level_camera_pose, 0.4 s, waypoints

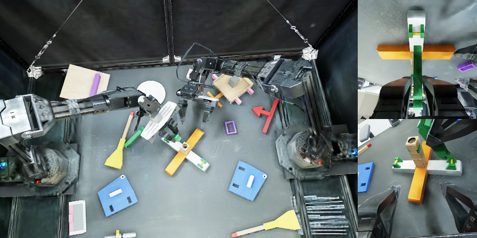R 41 897 284, -19 46 -87, -90 28 34, 67. L -22 867 222, 46 82 -34, 60 0 80, 13. Camera 981, -1 95 32, 100 1 0
R510724321481546413410528534067 L494717305546582466560500580013

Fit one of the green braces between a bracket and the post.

R510725321481546413410528534068 L494718305545582465560501580000
